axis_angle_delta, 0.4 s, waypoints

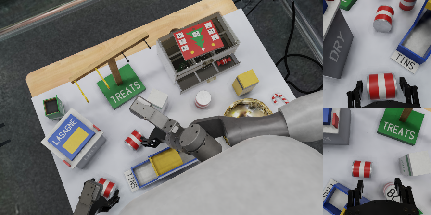R 303 -22 116, 48 28 -84, 52 -86 1, 62. L 219 173 37, 46 -54 -71, -76 -65 0, 72. Camera 123 31 1012, 24 -12 -96, -44 -90 0

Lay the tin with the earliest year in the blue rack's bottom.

right position: -0.8 5.1 -1.8; rotation: -0.18 0.38 -0.91 7.0; gripper: 6.3
left position: 0.0 0.0 0.0; rotation: 0.32 -0.89 -0.32 0.1
